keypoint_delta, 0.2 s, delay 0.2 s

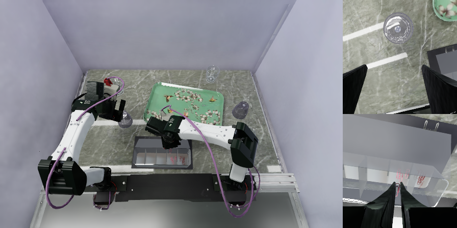R 3 849 333, -4 95 31, 98 -2 18, 6. L -274 780 466, 15 83 54, 96 1 -29, 86. Camera 948, 1 86 52, 100 -1 0

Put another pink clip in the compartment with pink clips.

R502502455519493524510493514 L500500500500500500500500501
